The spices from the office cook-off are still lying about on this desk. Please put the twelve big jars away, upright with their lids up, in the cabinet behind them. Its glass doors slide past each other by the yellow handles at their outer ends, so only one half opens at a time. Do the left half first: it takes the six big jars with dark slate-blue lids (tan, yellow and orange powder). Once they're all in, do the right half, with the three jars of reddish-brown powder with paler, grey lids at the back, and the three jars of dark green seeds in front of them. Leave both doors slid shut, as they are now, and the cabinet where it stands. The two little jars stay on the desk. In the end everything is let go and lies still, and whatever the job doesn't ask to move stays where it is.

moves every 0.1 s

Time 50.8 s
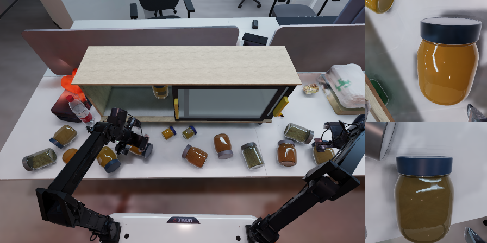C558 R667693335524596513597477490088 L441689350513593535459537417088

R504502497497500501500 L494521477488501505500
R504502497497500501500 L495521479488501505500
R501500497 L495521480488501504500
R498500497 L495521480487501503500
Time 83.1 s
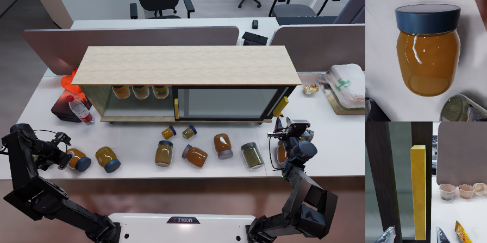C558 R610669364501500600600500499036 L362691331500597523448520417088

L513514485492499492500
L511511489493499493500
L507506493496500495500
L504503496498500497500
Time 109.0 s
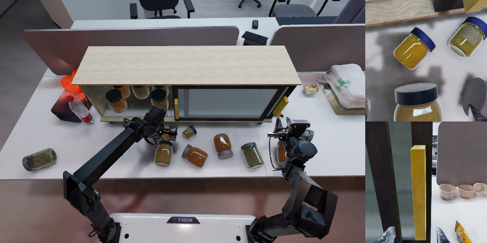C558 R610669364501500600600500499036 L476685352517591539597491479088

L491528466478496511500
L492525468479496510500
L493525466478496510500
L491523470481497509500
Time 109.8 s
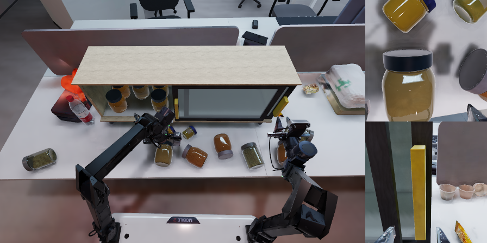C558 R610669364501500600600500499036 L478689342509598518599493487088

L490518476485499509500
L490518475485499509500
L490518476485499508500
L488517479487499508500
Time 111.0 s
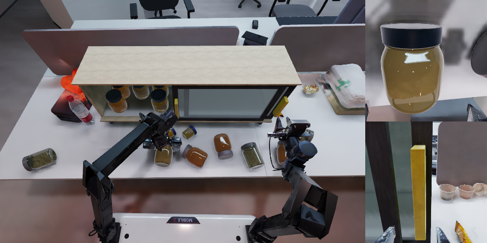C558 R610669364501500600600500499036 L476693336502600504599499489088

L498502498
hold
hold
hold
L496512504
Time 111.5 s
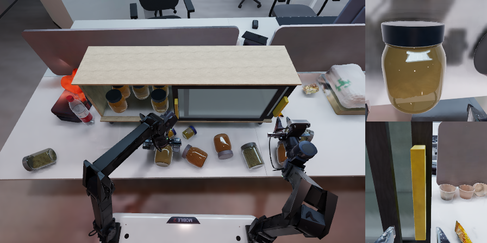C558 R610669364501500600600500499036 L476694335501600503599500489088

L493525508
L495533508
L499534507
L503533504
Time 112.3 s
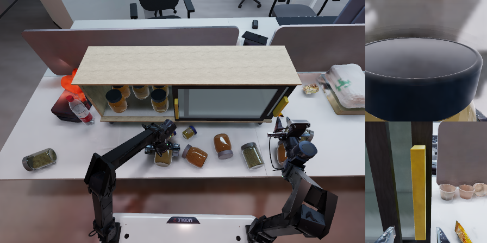C558 R610669364501500600600500499036 L474714338501600504599500490088

L501508501499501500476
L500504501499501500479
L500502501500501500479
L500494500499501500479
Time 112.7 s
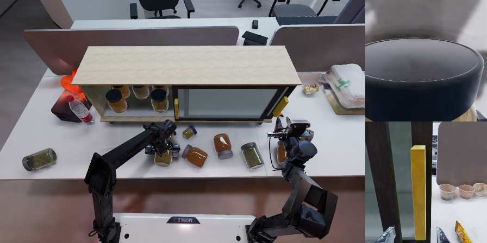C558 R610669364501500600600500499036 L474714338501600504599500489087

L500487500
L498474504504501500490
L496464508509501499490
L492461515516501498490
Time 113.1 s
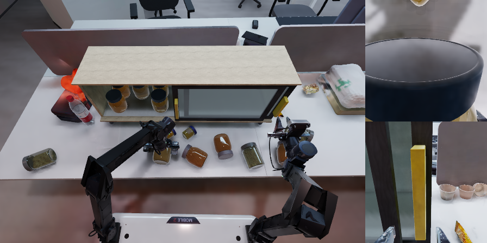C558 R610669364501500600600500499036 L473708339500600507599501489087

L490464520521501498490
L488471524523501498490
L488474526524501498490
L489474528525501498490
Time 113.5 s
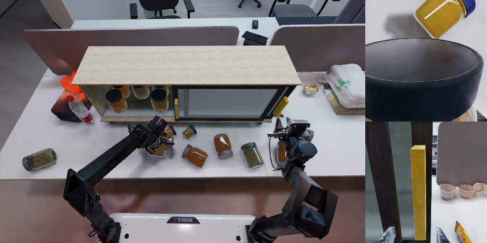C558 R610669364501500600600500499036 L467697345503594534599502488087

L490473529526501497490
L490473529527500497490
L489472530528500497490
L489470530528500497490
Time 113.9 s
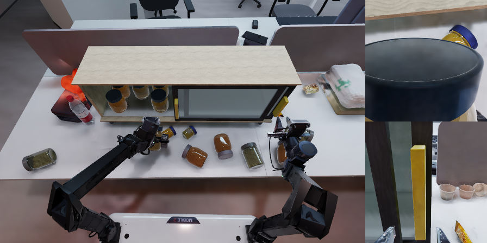C558 R610669364501500600600500499036 L462692352505581558599503487087

L489468531528499497490
L489466531529499497490
L489465530529499497490
L488462530530498496490
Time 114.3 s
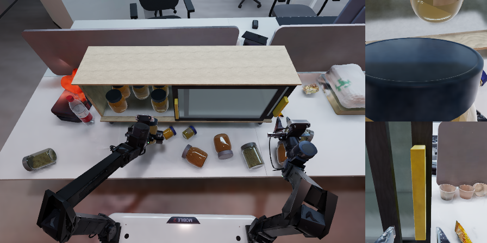C558 R610669364501500600600500499036 L457687360506563578599505489087

L487460530531498496490
L486457530531498496490
L485455529531498496490
L484456531531498495490
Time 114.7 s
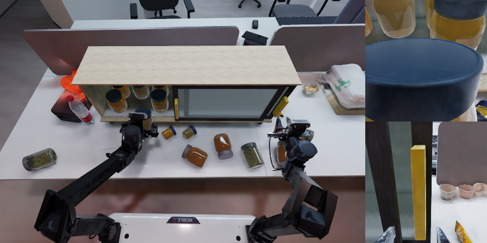C558 R610669364501500600600500499036 L451681367505541591600506492087

L484459533531498495490
L483467535529498495490
L484471536528498495490
L487477536524499496490
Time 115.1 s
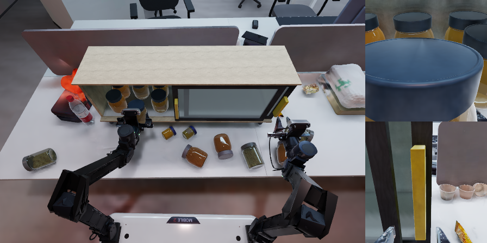C558 R610669364501500600600500499036 L443679381501515599600503499087

L489479536521499497490
L495474523518501497490
L500474520515501498490
L502476523513501498490
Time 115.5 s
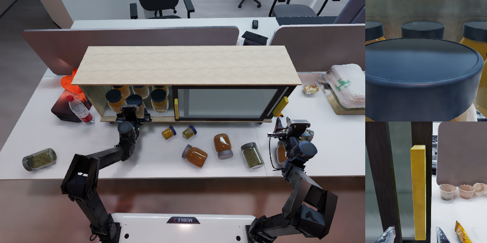C558 R610669364501500600600500499036 L440680391499506600600502501087

L501480523511501498490
L500480515510501499490
L500478512510501499490
L501477512510501499490
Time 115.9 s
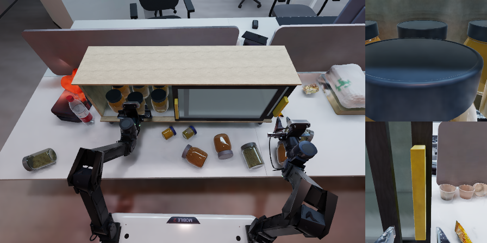C558 R610669364501500600600500499036 L439682396499505600600502500087

L502477512510502498490
L502478510510502498490
L502478509509501499490
L502478509509501499490
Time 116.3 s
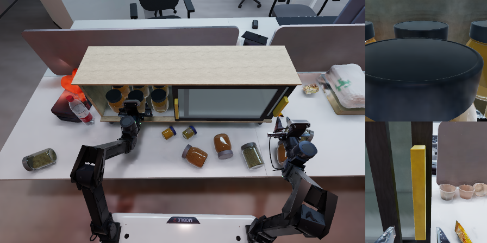C558 R610669364501500600600500499036 L440682399500504600600502500087

L502480509509501499490
L501480507509501499490
L501479505508501499490
L501479503508501499490
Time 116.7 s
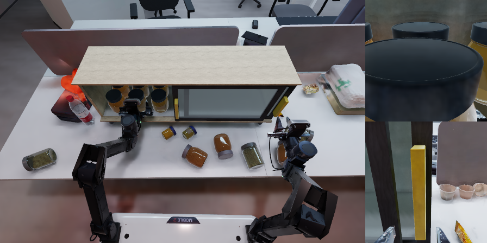C558 R610669364501500600600500499036 L440682401500503600600501500087

L501480502508501499490
L501479502508501499490
L501479502508501499490
L501479502508501499490
L501481501507501499490
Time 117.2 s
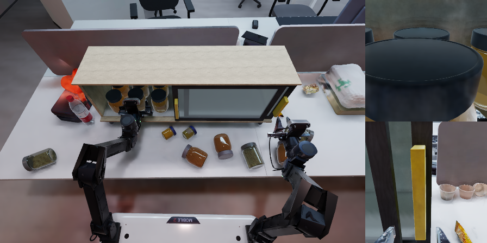C558 R610669364501500600600500499036 L439680402500500600600501500087

L501486500505501499490
L501492500
L501495500
L500496500
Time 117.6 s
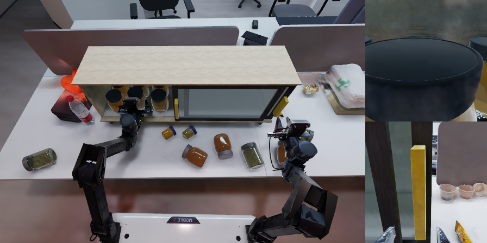C558 R610669364501500600600500499036 L440678402501497600600501499087

L500497500
L500498500
L500498500
hold
L500506501
L500513502
L500517502500500500504
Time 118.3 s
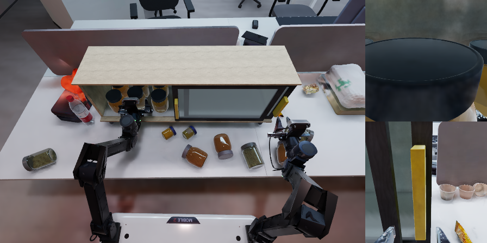C558 R610669364501500600600500499036 L440679402501495600600500499087

L500519501
L500513500499500500514
L500510499
L500510495
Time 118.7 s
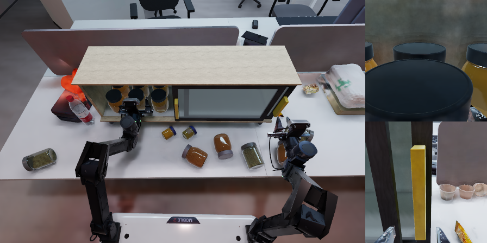C558 R610669364501500600600500499036 L440678402501490600600499498088

L500521492494499501500
L500526483491499502500
L501526475491499502500
L502523468492500502500
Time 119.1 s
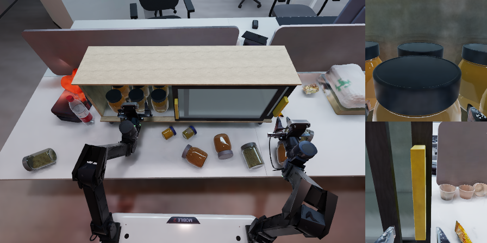C558 R610669364501500600600500499036 L440677395501489599600499499088

L504523465492500502500
L514520468492499501500
L523518471492499501500
L526518473491500502500
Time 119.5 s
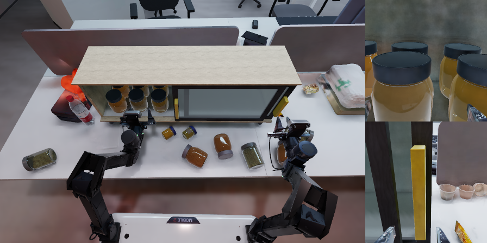C558 R610669364501500600600500499036 L447675383502489599600498498088

L526517477491499503500
L527518479490499503500
L529520480489499504500
L530521482489499504460
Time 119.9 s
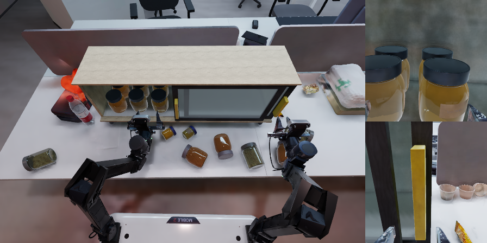C558 R610669364501500600600500499036 L459671375503489599600496497081

L531520483489499505460
L531519484490499505463
L531516487491499505482
L532517488490498506493
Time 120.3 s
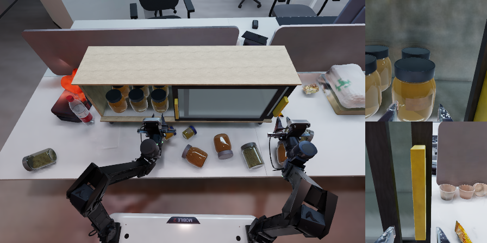C558 R610669364501500600600500499036 L470668369503490599600495496037

L532517489490498507500
L519521493491499507500
L516523498491499507500
L518523500491498507500
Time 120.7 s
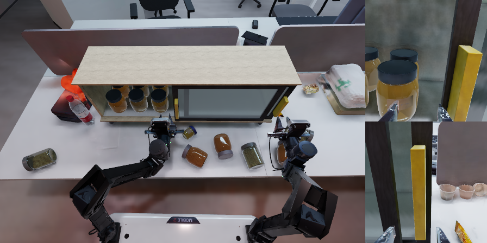C558 R610669364501500600600500499036 L480664367501492600600494498036

L522522498491499507500
L515525498491500508500
L511525500491499508500
L511525501492499508500
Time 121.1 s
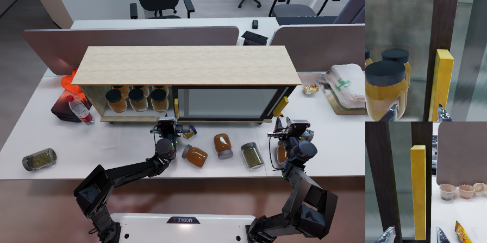C558 R610669364501500600600500499036 L485663366501493600600494498036

L512525501492499508500
L510526501492499508500
L509525501492500508500
L509526500492500508500
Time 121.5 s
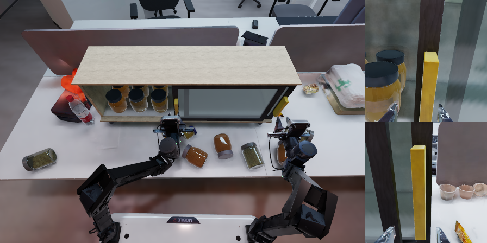C558 R610669364501500600600500499036 L489662367501493600600493499036

L509526500492500508500
L507526500492500508500
L504527501493499508500
L503527501493499508500
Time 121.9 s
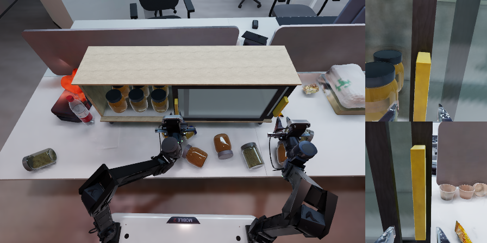C558 R610669364501500600600500499036 L490662367501494600600494499036

L503526500493500508500
L503524499493500507500
L502525500493500507500
L501521500495500506500
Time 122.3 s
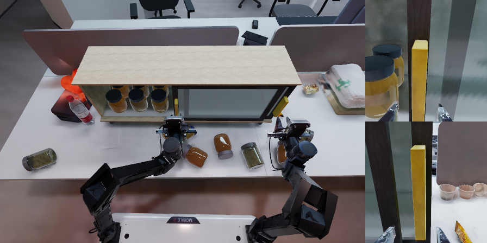C558 R610669364501500600600500499036 L491666367501498600600498499036

L500514500497500504500
L500507500
L500503500
L500502500
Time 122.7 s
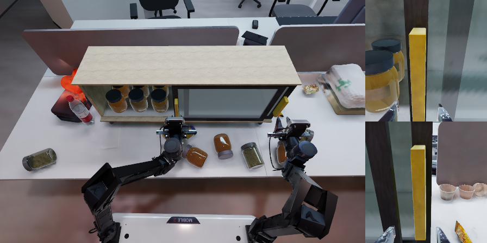C558 R610669364501500600600500499036 L491668367501499600600500499036

hold
hold
hold
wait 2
R500499511 L500500511
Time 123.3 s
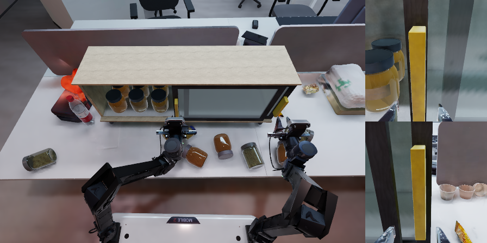C558 R610669364501500600600500499036 L491668367501500600600500499036

R501498522 L500499523
R501499528 L500498525500500500492
R501502528 L501498521500501499492
R501503522499501501492 L499498512500502499487
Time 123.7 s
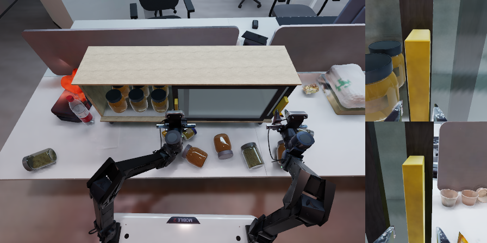C558 R610668374501499600600500499034 L490669375500500600600501500026

R500502517499501501492 L494498507500501499490
R497501510499501500486 L483497503501501499495
R492502506500501500490 L472497501
R486502503500500500495 L459496503501497499500
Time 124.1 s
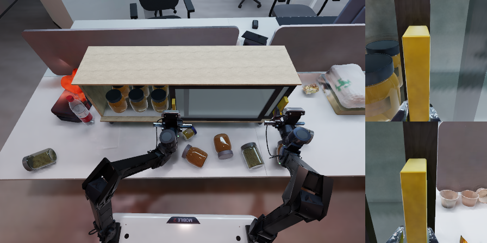C558 R610668378503499600600500497020 L488669376505500600600502495019

R480502501 L453496503501495499500
R472502501 L453496503501496499500
R461502501499496501500 L453496503501496499500
R455502501499496501500 L453496503501496499500
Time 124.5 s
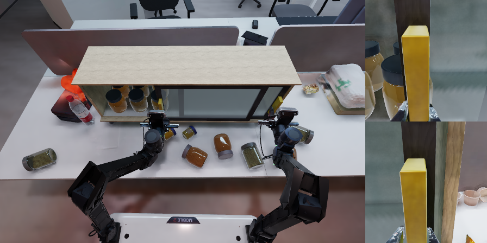C558 R604668378506499600600500494020 L473669376505501600600502495019

R451502501499495500500 L453496502501496499500
R451502501499495500500 L453496502501496498500
R452502501500496500500 L453496502501497498500
R453502501500496500500 L454496502501497499500
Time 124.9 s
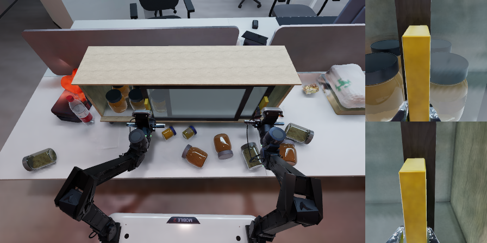C558 R589668378506499600600501494020 L458669376504501600600502496019

R453501500500496500500 L454496502501497499500
R453501500499496500500 L454496502501497499500
R453501500499497500500 L454496501501497499500
R453501500499497500500 L454496501501496499500
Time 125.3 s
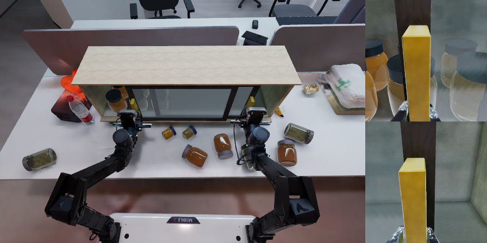C558 R571668378505499600600501495020 L441669377504501600600501496019

R454501500500497500500 L454496501501496499500
R455501500500496500500 L455496501501497500500
R454500500500496500500 L454496501501497500500
R453500501500497500500 L454496500501497500500
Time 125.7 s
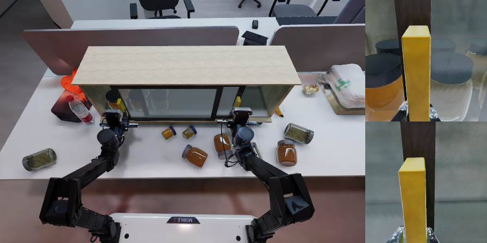C558 R559669378505499600600501495020 L428669377504501600600502496019

R453500501500497500500 L455496500501497499500
R453500500500496500500 L455496500501497499500
R454500500500496500500 L456496500501497500500
R454500500500496500500 L456496501501497500500
